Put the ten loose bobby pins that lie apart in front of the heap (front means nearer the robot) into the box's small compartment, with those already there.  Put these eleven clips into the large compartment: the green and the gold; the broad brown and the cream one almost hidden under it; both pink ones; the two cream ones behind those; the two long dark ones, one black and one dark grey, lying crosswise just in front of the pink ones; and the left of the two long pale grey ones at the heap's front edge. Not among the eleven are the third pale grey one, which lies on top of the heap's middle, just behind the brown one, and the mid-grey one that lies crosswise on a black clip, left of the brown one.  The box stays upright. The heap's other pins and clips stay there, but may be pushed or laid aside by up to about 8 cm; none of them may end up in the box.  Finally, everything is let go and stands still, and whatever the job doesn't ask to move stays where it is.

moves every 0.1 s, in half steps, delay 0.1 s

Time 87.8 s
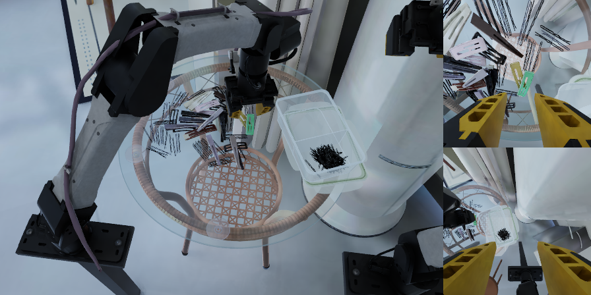C557 R577601363507589544599497490060 L514664382498600499598502519041

R500492497
R500492497
R499494498
R499496498
R500496497
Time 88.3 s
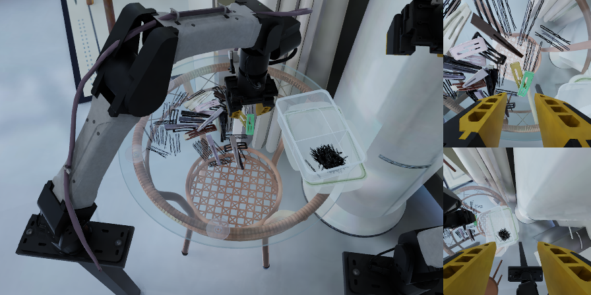C557 R577600362507589545599497490060 L514664381498600499598503519041

R500496497
R500496497
R499496498
R499496498
R499496498
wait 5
L504510499
L508520497
L509532496
L505544494498502501500
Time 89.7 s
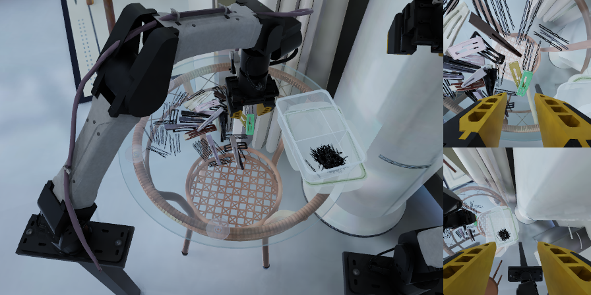C557 R577600362507589545599497490060 L515664381499600500598501519041

L497542492
L491540491
L491534494
L494534495
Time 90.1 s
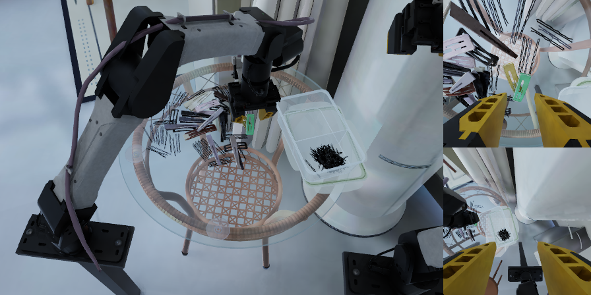C557 R577600362507589545599497490060 L516669381499600500598501518041

L491532494
L491534494
L491534494
L491534494
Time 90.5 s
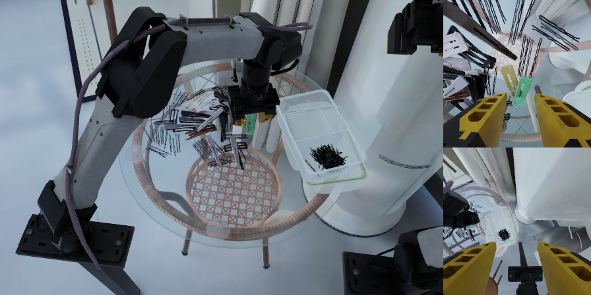C557 R577600362507589545599497490060 L516671381499600500598501518041

L491530494
L491522494
L494518495
L494518495
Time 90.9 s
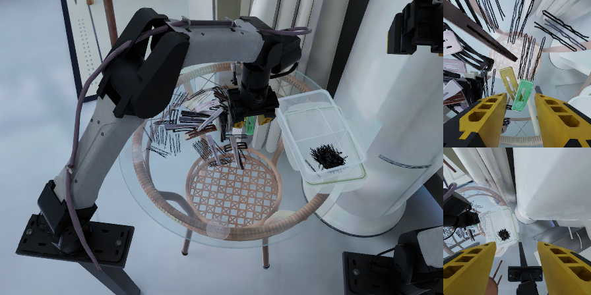C557 R577600362507589545599497490060 L516673381499600500598501518041

L494516495
L494516495
L494516495
L494516495
L494516495
L494516495
L494516495
L494516495
L494516495
L494514495
L495512496
L495512496
L495512496498500501495
L495512496498500501495
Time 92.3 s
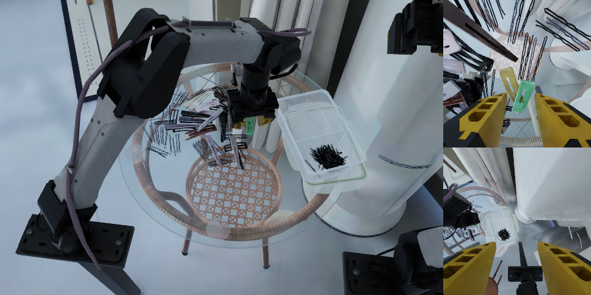C557 R577600362507589545599497490060 L516674381499600500598501518040

L492512496498500501494
L489512495498500504494
L488512494498500504494
L488512494498500504494
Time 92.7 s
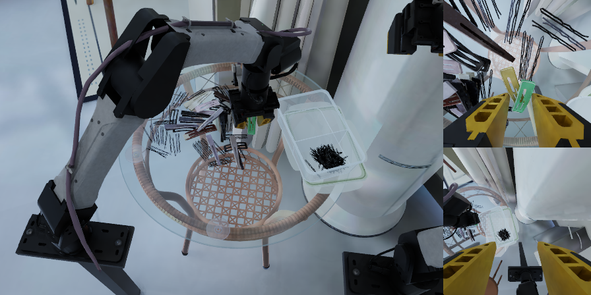C557 R577600362507589545599497490060 L517674381500600500598500518031

L488512494498500504494
L489510495498500504494
L489512495498500504494
L489512495498500504494
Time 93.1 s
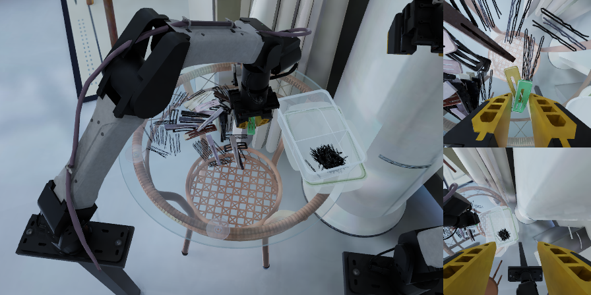C557 R577600362507589545599497490060 L517674381500600500598500518023

L489512495498500504494
L489510495498500504494
L489512495498500504494
L489512495498500504495
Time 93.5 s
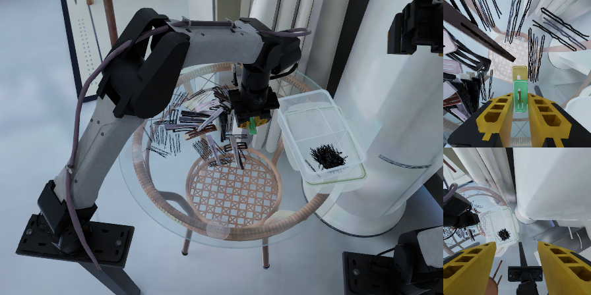C557 R577600362507589545599497490060 L517674381500600500598500518018

L489512495498500504495
L490490497498500504507
L493470498
L497446502
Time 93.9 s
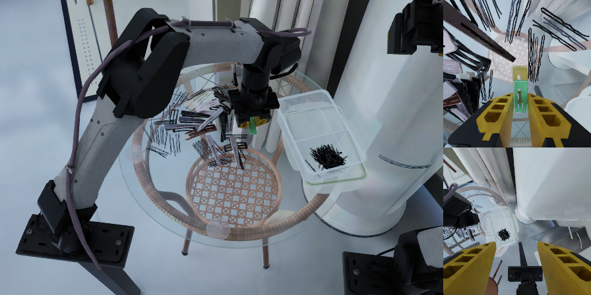C557 R577600362507589545599497490060 L516674380498600499598502518018

L511424512
L523420521509500491500
L521430519507500492500
L516448515507500492500
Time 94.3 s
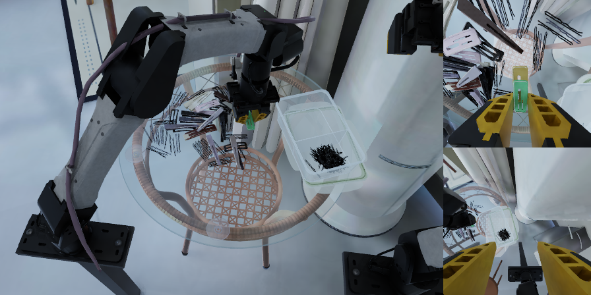C557 R577600362507589545599497490060 L515666380495600496598505518018

L515466514507500492500
L510478510506500495500
L510478510506500495500
L510480510505500496500
L510480510506500495500
L510478510506500495500
L510480510506500495500
L510480510506500495500
L510480510506500495500
L510480510505500496500
L508480511505500496500
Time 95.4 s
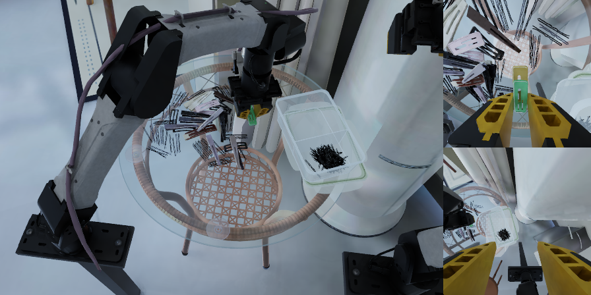C557 R577600362507589545599497490060 L516663380496600497598504518018

L510482510505500496500
L506486508
L505486506
L505488506
L505488506
L505488506
L505488506
L505488506
L505488506
L505488506
L505488506
L505488506
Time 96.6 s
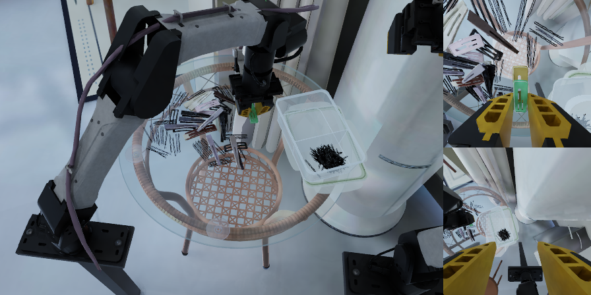C557 R577600362507589545599497490060 L517662381497600498598503518018

L502492506
L501494504
L501494504
L501494504
L506466505505500494500
L515438507509498489500
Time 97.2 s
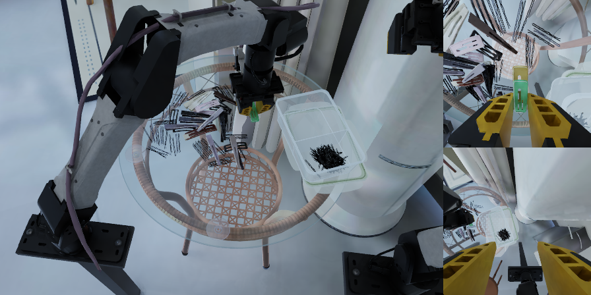C557 R577600362507589545599497490060 L517661381498600498598502518018

L541428502513498481500
L565422497517496473500
L577424491519496469500
L585434487518496467500
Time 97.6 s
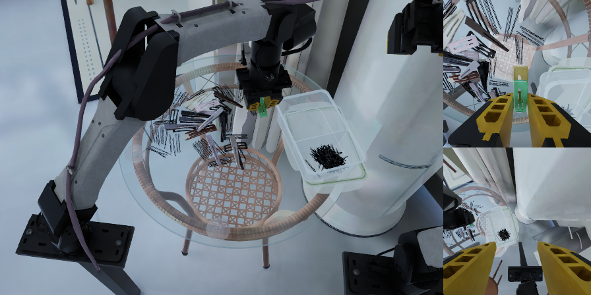C557 R577600362507589545599497490060 L523656381503600503598496519018

L587440486518496467500
L588446485515494467500
L559454489511494475500
L556474489509494479500
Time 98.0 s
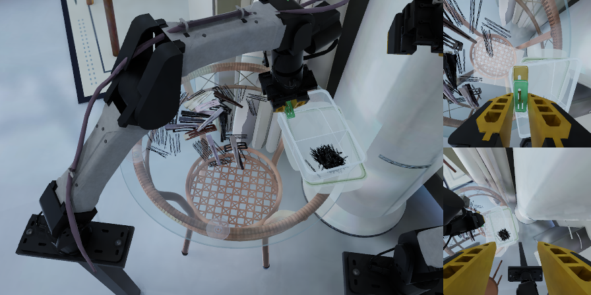C557 R577600362507589545599497490060 L537653378517598511597481518018

L562492490507494480500
L563506488506494481500
L541538488501496494500
L515564494496496505500
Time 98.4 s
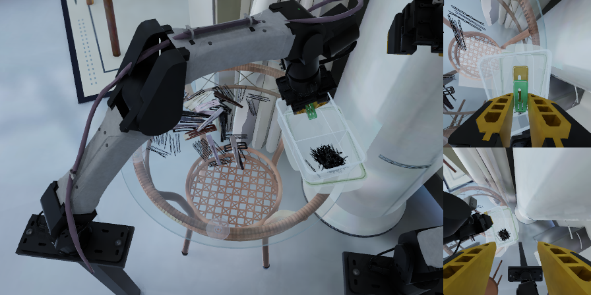C557 R577600362507589545599497490060 L547652376528595516593469518018

L501572502494496509500
L496560505496496508500
L494548505494496509500
L492544503495498511500
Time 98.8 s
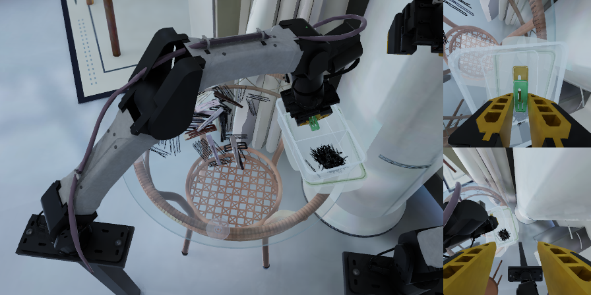C557 R577600362507589545599497490060 L549661375526596514594472520018

L494540505495498511500
L498526507498498507500
L501514509
L501508509501498502500
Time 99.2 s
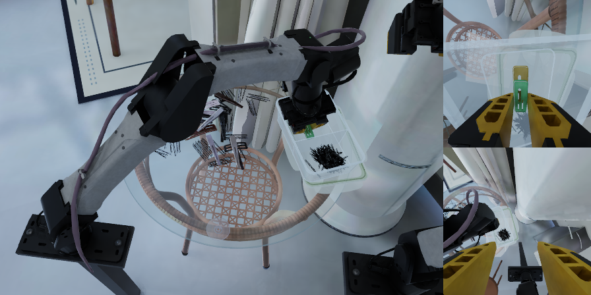C557 R577600362507589545599497490060 L548667374520597511595479521018

L501496509
L501488509
L501488509
L501492509
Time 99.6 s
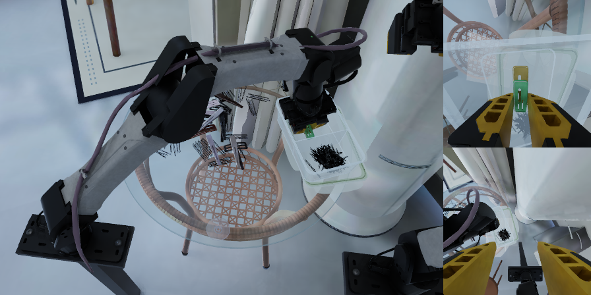C557 R577600362507589545599497490060 L548667374519598510596479521018

L500498507
L500498507
L500498507
L500498507
L500498507
L499500508
